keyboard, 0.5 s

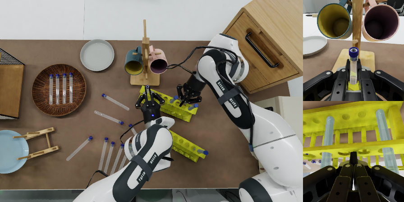R 162 793 116, -36 73 -58, 85 0 -53, 0. L 1 759 176, -14 33 93, 99 0 15, 14. Camera 897, 2 99 16, 100 -2 0

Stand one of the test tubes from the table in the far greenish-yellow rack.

R> d1 x1 L> r5 s7 k1 z15
